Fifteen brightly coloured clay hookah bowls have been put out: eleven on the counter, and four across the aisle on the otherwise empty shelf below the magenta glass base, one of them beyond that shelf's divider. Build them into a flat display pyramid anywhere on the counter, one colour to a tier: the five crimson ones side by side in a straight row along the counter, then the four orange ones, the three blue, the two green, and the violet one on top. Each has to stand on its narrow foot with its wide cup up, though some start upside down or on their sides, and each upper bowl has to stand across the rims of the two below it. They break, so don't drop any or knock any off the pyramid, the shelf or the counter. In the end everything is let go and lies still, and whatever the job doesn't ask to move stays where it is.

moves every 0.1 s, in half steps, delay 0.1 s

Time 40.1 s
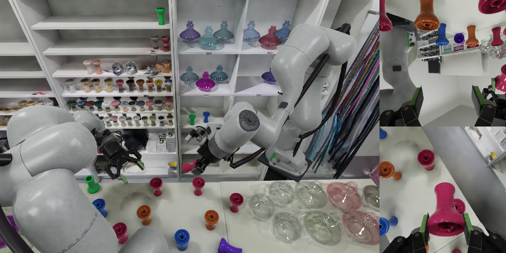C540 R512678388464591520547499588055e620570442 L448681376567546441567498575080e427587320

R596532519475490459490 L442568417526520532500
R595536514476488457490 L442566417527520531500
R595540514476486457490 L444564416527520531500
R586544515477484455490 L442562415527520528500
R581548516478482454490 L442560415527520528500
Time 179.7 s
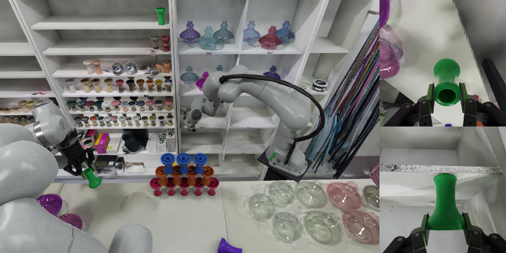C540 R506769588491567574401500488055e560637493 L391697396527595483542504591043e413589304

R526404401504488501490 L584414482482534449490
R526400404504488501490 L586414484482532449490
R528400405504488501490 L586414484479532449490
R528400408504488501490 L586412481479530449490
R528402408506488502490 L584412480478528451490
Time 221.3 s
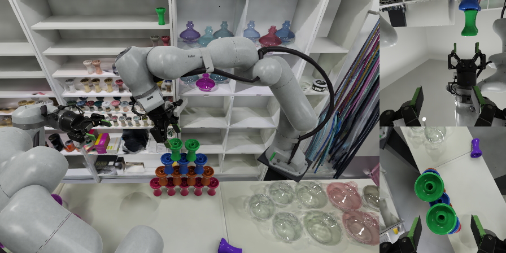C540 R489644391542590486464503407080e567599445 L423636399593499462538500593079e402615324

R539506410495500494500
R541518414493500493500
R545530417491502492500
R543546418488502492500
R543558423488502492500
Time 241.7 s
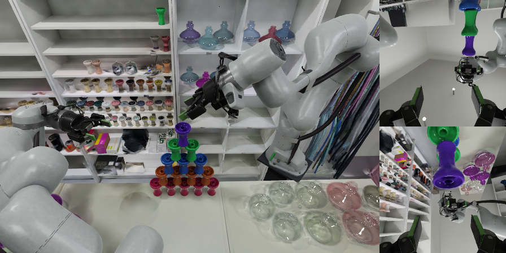C540 R495613397429568516478500402080e647571441 L423636399593498462538500593079e402615324

done
